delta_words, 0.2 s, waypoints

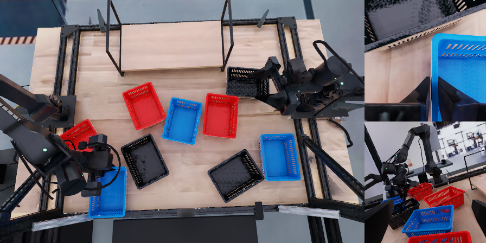R 209 560 252, -100 -6 -7, -8 32 94, 80. L -242 710 24, 46 88 -11, 4 -15 -99, 5. Camera 765, -1 97 25, 100 1 0

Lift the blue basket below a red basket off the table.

R left 3 up 3 near 3 tipright 1 close 40 L right 1 up 13 near 1 tipaway 0 close 5
